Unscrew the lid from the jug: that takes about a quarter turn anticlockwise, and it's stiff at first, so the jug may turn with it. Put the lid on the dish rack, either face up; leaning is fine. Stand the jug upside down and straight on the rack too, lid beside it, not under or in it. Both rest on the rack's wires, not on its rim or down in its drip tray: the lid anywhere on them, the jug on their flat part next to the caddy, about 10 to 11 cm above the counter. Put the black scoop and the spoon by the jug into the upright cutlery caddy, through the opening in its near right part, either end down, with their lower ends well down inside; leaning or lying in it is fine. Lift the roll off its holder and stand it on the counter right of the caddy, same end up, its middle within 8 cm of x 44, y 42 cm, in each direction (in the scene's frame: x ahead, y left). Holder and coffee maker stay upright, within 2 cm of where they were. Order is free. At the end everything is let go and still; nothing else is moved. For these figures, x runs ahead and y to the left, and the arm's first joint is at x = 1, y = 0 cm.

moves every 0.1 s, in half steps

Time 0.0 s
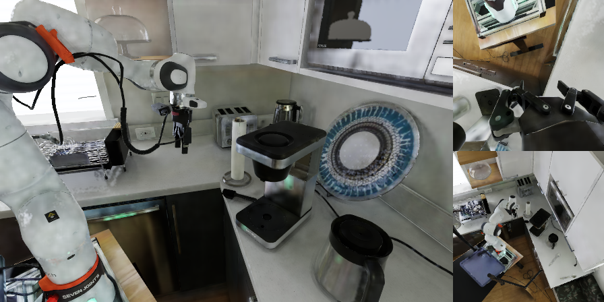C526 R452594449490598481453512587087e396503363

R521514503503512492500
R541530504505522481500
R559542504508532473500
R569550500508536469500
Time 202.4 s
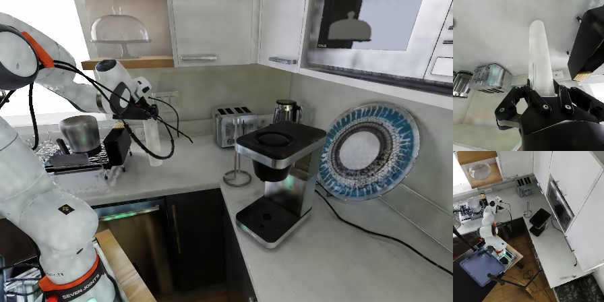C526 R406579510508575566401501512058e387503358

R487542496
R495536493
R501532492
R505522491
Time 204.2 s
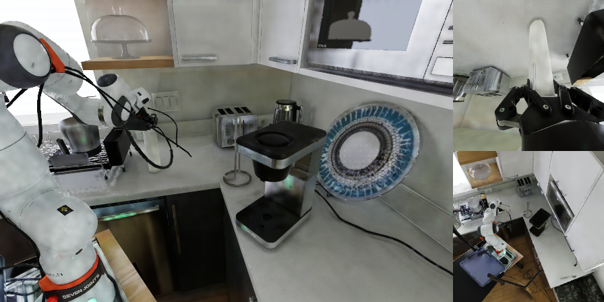C526 R404588511508573568401499512058e388503362

R506506489
R504506489
R504506489
R504506489
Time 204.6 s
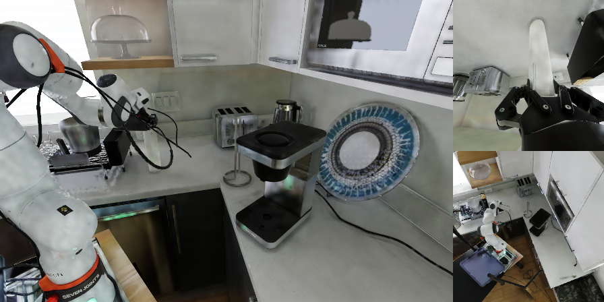C526 R404588511508572569401500512058e388503362

R506506489
R506506489
R504506489
R505506491
R505506491
R505506491
R505506491
R505506491
R505506491
R503506492
R503506493
R503506493
R503506493
R501506494
R501506494
R501506496
R501506496
R501506496
R501506496
R501506496
R501506496
R501506496496500501530
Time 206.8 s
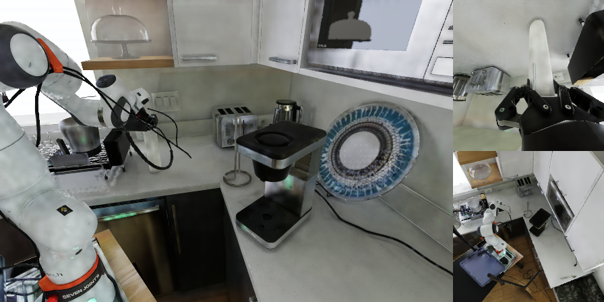C526 R404588510508572569401500512058e388503362

R501506496496500501530
R501506496496500501530
R498494502500498500522
R495484509502498500514
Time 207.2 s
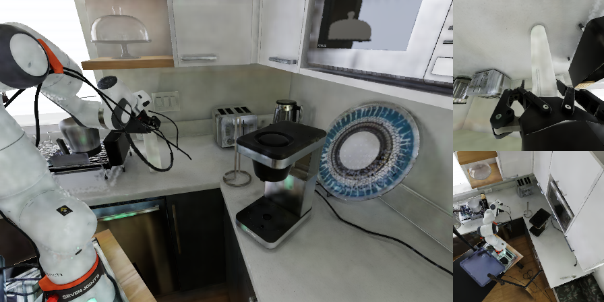C526 R405591508509574567401500513085e388503362

R493482509502498500505
R493482509
R493482509
R494480511
R494480511
R494482511
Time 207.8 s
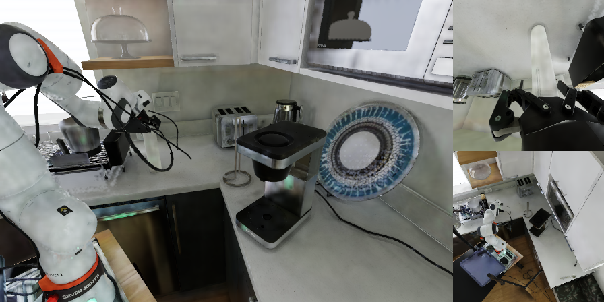C526 R405591508509574567401500513088e388503361

R494484511
R494484511
R492462487
R489440463
R485418441
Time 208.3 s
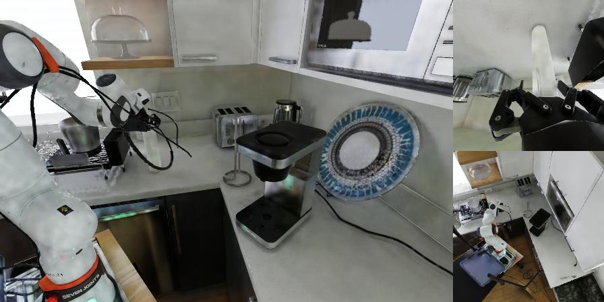C526 R406588507509574566401501512088e386504358

R481408424
R477406412
R477408408
R478412406505498503500
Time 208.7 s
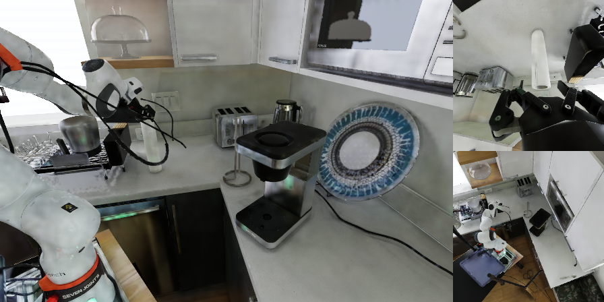C526 R404575496510574566401502513088e381505342

R479414408505498503500
R480438434505496505500
R482462460505496505500
R483482482505496505500
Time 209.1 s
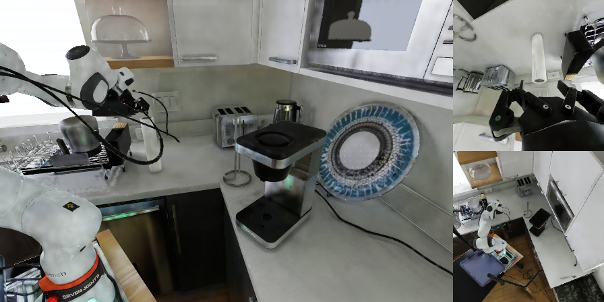C526 R404567486511574566401503514088e377509329

R485494496503496506500
R486496504503496508500
R485492506503496508500
R485490506503494508500
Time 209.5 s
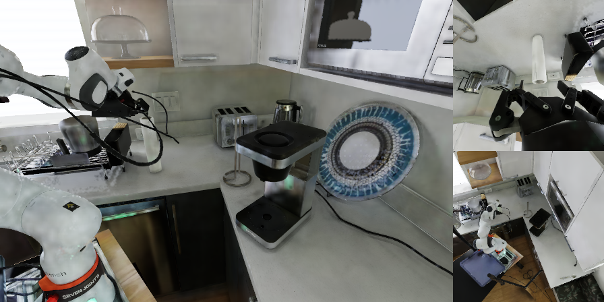C526 R404567485512574566401503514088e376510328

R485490506503494508500
R485490506503494508500
R483490507503494508500
R483490509503494508500
R485490508503496506500
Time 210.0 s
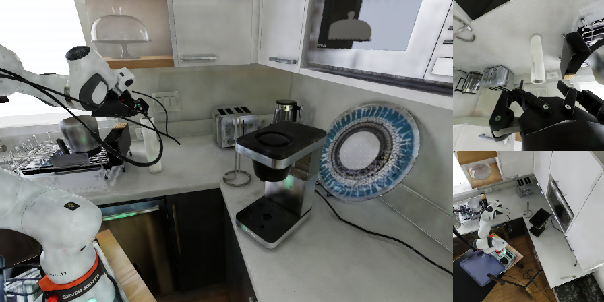C526 R403567485510574567401502513088e377510327

R491492507
R493494507
R495494507
R495494507
R495494507
R495494507
R495494507
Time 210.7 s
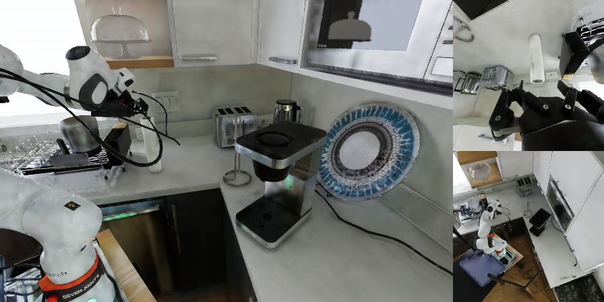C526 R402567485509574567401501512088e377510327

R495494507
R497494507
R499494506
R501496506
